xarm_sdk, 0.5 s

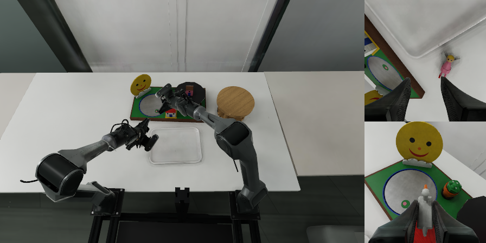R 459 63 138, 63 47 -61, 68 -71 15, 22. L 288 169 90, 48 -6 -88, -71 56 -43, 45. Camera -137 -21 907, 52 0 -86, 0 -100 0
right.set_servo_cartesian([459.4, 63.3, 138.5, 165.9, -50.7, 54.7])
right.set_gripper_position(183)
left.set_servo_cartesian([287.8, 168.6, 89.7, -154.0, 13.0, -122.0])
left.set_gripper_position(386)

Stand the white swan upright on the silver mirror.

right.set_servo_cartesian([482.3, 121.8, 118.1, 175.1, -51.8, 48.4])
right.set_gripper_position(79)
left.set_servo_cartesian([285.0, 172.4, 78.9, -162.9, 17.0, -127.5])
left.set_gripper_position(377)
